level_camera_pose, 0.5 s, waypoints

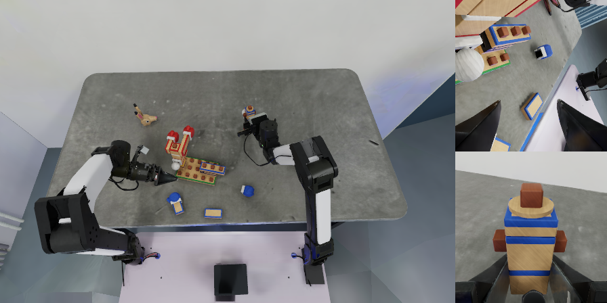R 93 855 628, -36 30 88, 93 1 37, 31. L -185 784 325, 87 49 4, 45 -77 -46, 53. Camera 918, 0 88 48, 100 0 0
R523714407464530588593501537031 L454696331587549504545423454053

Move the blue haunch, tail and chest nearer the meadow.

R521711382453526584587501548000 L466701321564576488537456418053
